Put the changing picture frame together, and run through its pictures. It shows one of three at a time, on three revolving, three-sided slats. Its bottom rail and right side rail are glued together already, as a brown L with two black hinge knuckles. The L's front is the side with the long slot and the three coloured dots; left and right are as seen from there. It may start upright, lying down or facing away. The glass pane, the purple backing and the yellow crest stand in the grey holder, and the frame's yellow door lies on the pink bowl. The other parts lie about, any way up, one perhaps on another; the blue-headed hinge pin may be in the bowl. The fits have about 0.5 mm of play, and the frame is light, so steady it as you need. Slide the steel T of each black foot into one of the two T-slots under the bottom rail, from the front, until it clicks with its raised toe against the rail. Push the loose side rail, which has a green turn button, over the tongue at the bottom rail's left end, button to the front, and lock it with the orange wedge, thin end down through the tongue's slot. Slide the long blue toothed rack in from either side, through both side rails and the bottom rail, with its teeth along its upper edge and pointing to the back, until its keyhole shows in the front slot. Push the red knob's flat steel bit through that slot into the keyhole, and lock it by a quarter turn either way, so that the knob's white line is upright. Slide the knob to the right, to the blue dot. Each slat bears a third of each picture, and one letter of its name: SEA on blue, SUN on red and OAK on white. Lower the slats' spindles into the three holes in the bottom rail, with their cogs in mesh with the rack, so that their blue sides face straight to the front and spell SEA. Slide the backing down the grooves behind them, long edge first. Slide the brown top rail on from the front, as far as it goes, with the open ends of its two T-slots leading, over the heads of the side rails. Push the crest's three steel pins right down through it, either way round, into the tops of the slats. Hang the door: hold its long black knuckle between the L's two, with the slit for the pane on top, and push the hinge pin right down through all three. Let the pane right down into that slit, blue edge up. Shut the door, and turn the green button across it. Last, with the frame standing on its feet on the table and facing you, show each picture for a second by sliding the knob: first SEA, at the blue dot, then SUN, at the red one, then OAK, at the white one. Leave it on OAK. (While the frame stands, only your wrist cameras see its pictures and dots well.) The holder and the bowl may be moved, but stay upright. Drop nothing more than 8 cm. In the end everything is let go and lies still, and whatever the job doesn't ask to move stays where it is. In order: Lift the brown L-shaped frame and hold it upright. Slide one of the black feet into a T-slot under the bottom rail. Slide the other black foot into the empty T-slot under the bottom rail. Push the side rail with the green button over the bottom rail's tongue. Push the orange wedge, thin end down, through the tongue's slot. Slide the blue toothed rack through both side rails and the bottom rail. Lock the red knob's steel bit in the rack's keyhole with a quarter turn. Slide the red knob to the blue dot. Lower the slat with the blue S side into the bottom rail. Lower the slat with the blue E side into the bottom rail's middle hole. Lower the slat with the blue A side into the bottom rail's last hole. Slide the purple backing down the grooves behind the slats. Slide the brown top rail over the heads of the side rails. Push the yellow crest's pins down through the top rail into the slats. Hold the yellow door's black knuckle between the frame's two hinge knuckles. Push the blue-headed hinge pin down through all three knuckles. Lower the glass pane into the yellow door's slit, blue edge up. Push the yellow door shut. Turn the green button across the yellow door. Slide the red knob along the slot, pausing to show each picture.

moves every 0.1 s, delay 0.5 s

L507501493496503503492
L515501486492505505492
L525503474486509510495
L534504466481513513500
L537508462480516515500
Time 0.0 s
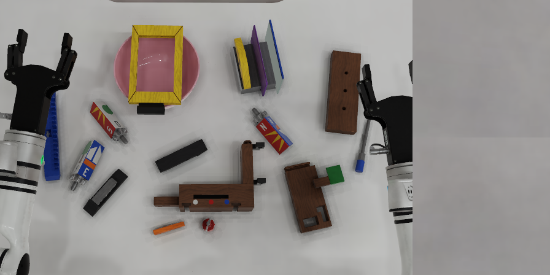C575 R568690329491494599599495509062e578656211 L442685338512492599599490487062e427654217

L537511462480519516500
L535517464481520516500
L534518467482521516500
L533519469483523517500
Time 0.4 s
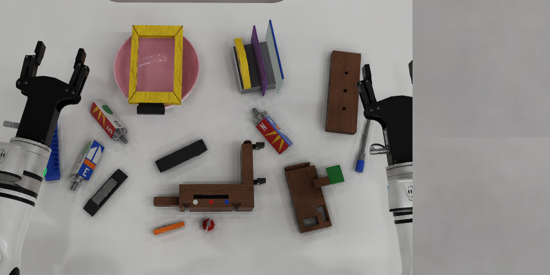C575 R568690329491494599599495509062e578656211 L450687331521509597598498479055e421653207

L530517470485524518500
L527517472486524518500e482464561
L527517473486524517500
L525519475487524517500
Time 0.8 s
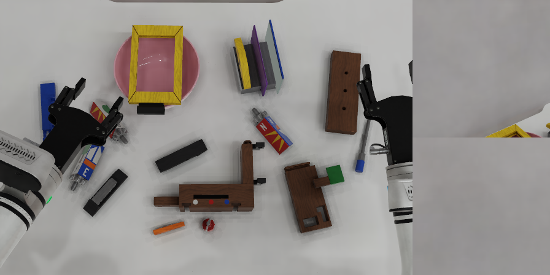C575 R568690329491494599599495509062e578656211 L464693316540541582588509453055e407644204

L523522476488524519500
L521525477488524519500
L522525477488524518500
L520525479489522517500
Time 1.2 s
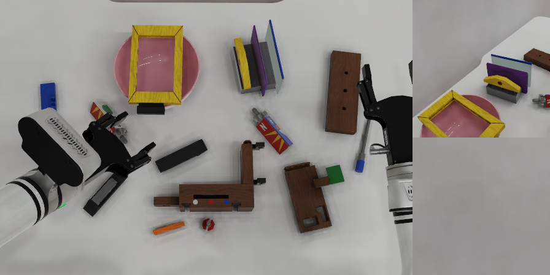C575 R568690329491494599599495509062e578656211 L477700304549568554564513425055e397631225

L520524481490521516500
L514519486492515512500
L510513491495509508500
L503507497498504504500
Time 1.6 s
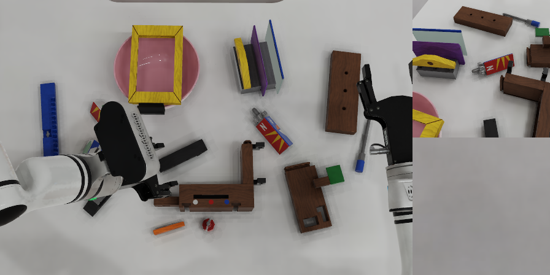C575 R568690329491494599599495509062e578656211 L487710293543587523531510405055e406619250

L501502498
hold
hold
hold
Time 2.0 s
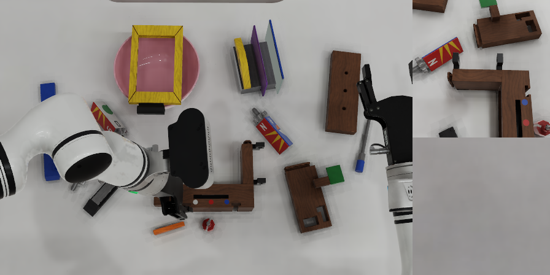C575 R568690329491494599599495509062e578656211 L494718286529596502504501400055e425617263

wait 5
L504507501
L507512502
L508511501
L506509501
L505509501
L505509500
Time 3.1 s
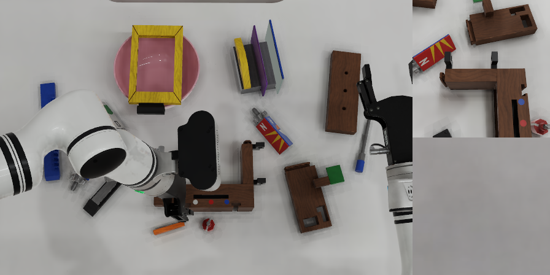C575 R568690329491494599599495509062e578656211 L494720285526596500502500400055e428618264

L504507500
L503507500
L503507500
L503507499
